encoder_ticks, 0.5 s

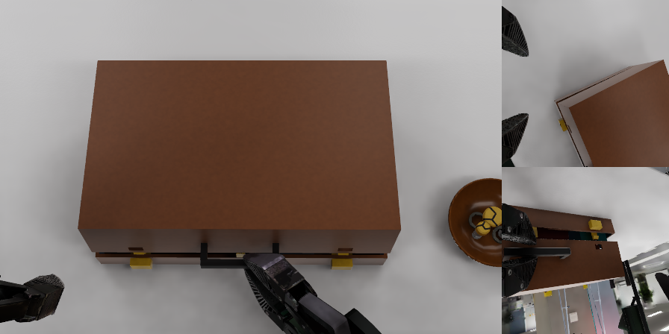R joints -14 -50 77 -122 44 30 -11, 347 11 80, 70 65 -28, 36 1 93, 15. L joints -86 86 -101 -138 114 43 44, 327 245 132, 38 -15 -91, -38 -93 0, 71. Camera 159 0 861, 36 2 -93, 3 -100 -1
1883,1485,2921,665,2549,2390,1924,15,1068,3029,900,473,3343,2534,2549,71

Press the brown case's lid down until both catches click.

1906,1511,2908,733,2565,2349,1889,15,1068,3029,900,473,3343,2534,2549,71
